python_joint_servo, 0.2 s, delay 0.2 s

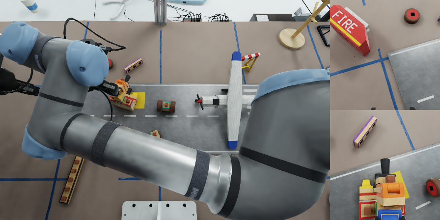R joints 26 -3 43 -102 94 89, 498 165 147, 13 -28 -95, -36 -91 22, 31. L joints -51 -94 -113 -110 -115 -39, 490 411 172, 24 -10 -97, -31 -95 2, 49. Camera 226 -18 691, 35 -1 -94, -1 -100 1
right.servo_j([0.453, -0.045, 0.748, -1.776, 1.634, 1.546])
right.gripper.move(0.031)
left.servo_j([-0.891, -1.649, -1.978, -1.928, -2.013, -0.688])
left.gripper.move(0.049)

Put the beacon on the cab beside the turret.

right.servo_j([0.501, -0.157, 0.894, -1.703, 1.784, 1.516])
right.gripper.move(0.000)
left.gripper.move(0.048)
